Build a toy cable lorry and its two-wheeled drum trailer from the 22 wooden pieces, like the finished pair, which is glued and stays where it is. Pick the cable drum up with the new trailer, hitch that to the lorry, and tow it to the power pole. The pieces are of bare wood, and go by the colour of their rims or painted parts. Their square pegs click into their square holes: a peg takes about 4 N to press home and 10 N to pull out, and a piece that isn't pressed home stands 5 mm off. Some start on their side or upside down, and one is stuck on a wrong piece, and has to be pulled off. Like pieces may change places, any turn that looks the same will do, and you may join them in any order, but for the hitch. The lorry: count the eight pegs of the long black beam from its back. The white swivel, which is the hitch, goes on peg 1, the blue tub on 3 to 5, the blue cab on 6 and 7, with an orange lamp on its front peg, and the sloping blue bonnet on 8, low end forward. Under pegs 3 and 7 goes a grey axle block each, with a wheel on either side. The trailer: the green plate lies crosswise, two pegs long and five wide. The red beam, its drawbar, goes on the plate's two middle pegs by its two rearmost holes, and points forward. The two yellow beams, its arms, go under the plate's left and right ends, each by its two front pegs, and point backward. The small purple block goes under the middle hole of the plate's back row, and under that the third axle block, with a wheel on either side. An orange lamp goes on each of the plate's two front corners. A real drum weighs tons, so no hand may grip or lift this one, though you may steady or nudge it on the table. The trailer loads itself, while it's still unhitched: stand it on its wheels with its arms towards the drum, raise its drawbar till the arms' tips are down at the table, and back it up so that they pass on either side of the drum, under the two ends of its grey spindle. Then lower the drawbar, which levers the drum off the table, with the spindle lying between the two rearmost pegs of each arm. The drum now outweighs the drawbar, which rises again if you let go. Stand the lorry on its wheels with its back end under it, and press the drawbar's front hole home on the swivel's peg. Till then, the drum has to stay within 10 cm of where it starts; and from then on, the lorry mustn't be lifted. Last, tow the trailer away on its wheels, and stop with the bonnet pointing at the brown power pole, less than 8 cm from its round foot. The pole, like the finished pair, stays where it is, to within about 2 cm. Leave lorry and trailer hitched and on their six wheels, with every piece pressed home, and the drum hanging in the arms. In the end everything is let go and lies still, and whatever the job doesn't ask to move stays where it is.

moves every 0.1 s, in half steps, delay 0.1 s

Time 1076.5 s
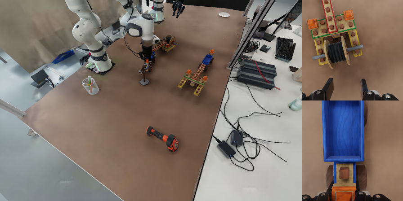C556 R488673462496600503597504475032e407525472 L551630570477596485446500584046e525524686

R511504491502500490490
R511504491502500490490
R511504491502500490490
R510504481502498490490
R509504474502496490490
R509504467502494490490
R509504464502494490490
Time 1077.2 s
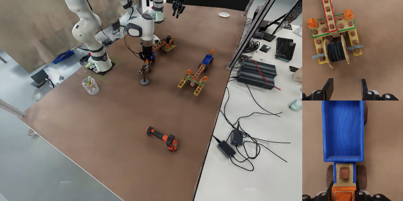C556 R488673461496600503597504476032e407525472 L551630570477596485446500584046e525524686

R510504468501494492490
R511504470501496492490
R513504471501496492490
R512504474501496492490
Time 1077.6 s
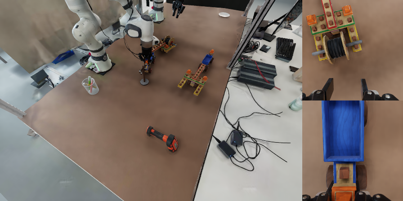C556 R487673457497600503598504479032e407525471 L551630570477596485446500584046e525524686

R514504476501496492490
R514504476501496492490
R513504478501496492490
R514504483501498492490
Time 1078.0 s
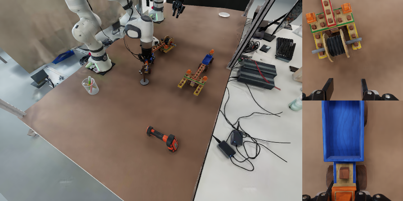C556 R487673456497600503598504480032e407525471 L551630570477596485446500584046e525524686

R516504484501498492490
R514504486501498492490
R514504486501498492490
R515504487501498492490
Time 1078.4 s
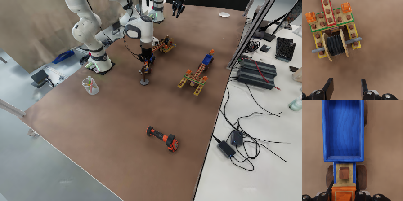C556 R487673456497600503598504480032e407525471 L551630570477596485446500584046e525524686

R515504487501498492490
R515504487501500492490
R515504487501500492490
R510502494501500494490
R507500499500502497490
R507500499500502497528
R507500499500502497528
R507500499500502497528
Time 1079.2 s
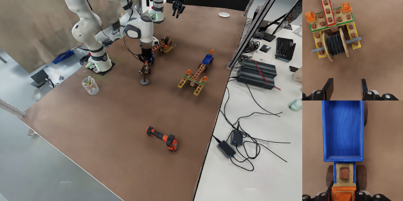C556 R486673455496600503598504481036e407525471 L551630570477596485446500584046e525524686

R509498498501502494520
R512494498501502494511
R513492497499502493500
R509492498
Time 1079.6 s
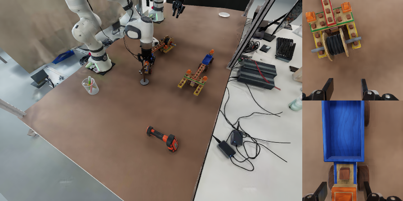C556 R486674455496600503598504481060e408525470 L551630570477596486446500584046e525524686

R506494498
R500496500
R498496501
R496496501
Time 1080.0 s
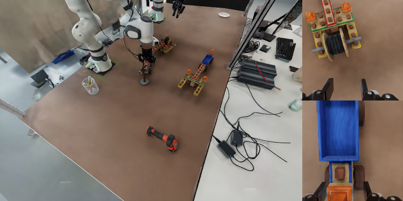C556 R488673455498600503598502480060e407525470 L551630570477596486446500584046e525524686

R496496501
R494498502
R494498502
R494500502
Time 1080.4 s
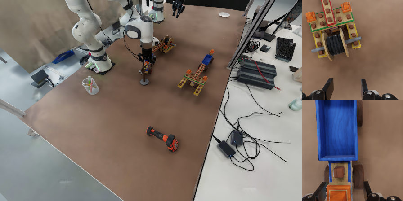C556 R488673455499600503598502479060e407525470 L551630570477596486446500584046e525524686

R495484504
R498466504
R499434506
R498408510
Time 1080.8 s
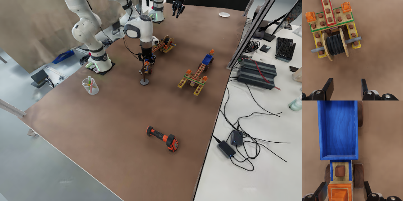C556 R488671455500600503598501479060e404524471 L551630570477596486446500584046e525524686

R498378520
R500358528
R504354536
R505358540
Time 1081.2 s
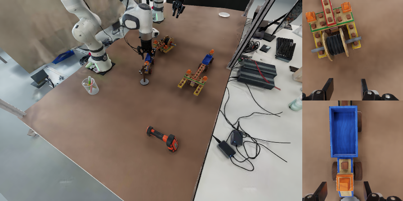C556 R488656457500600503598501480060e392523474 L551630570477596486446500584046e525524686

R505378537
R504396533
R505422527499502506500
R504440523501502507500
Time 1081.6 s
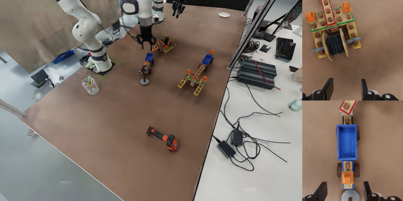C556 R489638461501600503598499480060e380523477 L551630570477596486446500584046e525524686

R503464516501502507500
R503480510501502507500
R502490506501502507500
R502494506501502507500
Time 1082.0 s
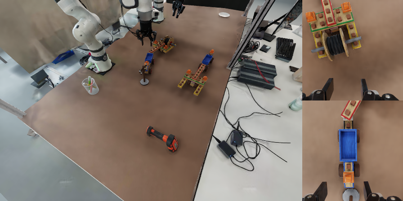C556 R489633463501600503598499480060e377524477 L551630570477596486446500584046e525524686

R504494505499502506500
R504494505499502506500
R505494503
R507498502
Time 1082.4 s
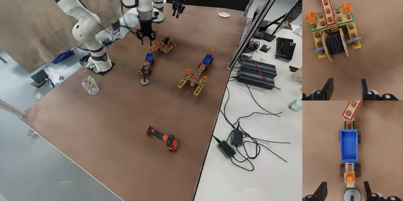C556 R489632464500600504598501480060e377524477 L551630570477596486446500584046e525524686

R506502501
R504504499
R502504496
R500502497
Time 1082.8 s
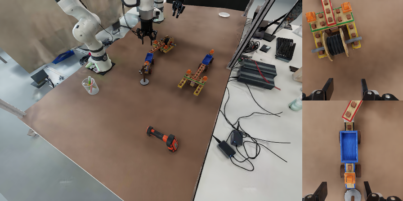C556 R489632464499600504598502479060e378523477 L551630570477596485446500584046e525524686

hold
R499498496
R499498496
R497498497
R497498497
R497498497
R497498497
R497498497
R497498497
R497498497
R497500497
hold
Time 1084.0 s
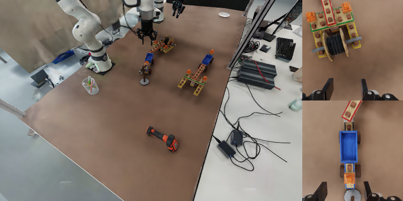C556 R490632464499600504598502479060e379523477 L551630570477596485446500584046e525524686

hold
hold
hold
hold
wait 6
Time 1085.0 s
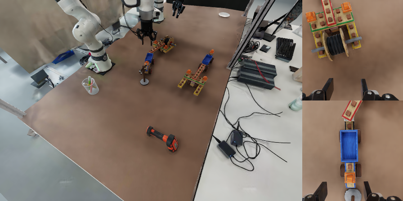C556 R489632464498600503598502479060e379523477 L551630570478596485446500584046e525524686

hold
hold
hold
hold
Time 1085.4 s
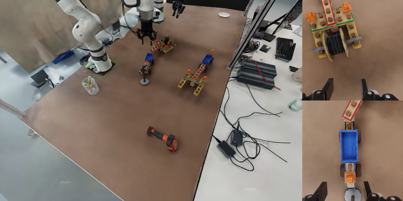C556 R489632464498600503598502479060e378523477 L551630570478596485446500584046e525524686

done
